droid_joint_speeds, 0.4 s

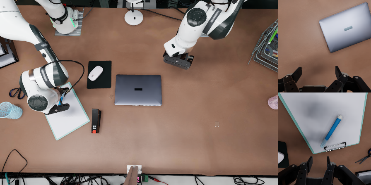R joints 0 36 14 -93 -15 99 4, 540 -447 104, -43 -22 -87, 30 -95 9, 42. L joints -33 -1 -2 -129 -1 128 -14, 419 225 224, 0 0 -100, -36 -93 0, 88. Camera 858 28 1039, -31 0 -95, -1 100 0

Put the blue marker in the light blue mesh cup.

[-0.17, 0.41, -0.06, 0.60, 0.27, -0.17, 0.30, 0.52, 0.00, 0.00, 0.00, 0.00, 0.00, 0.00, 0.00, 0.00]
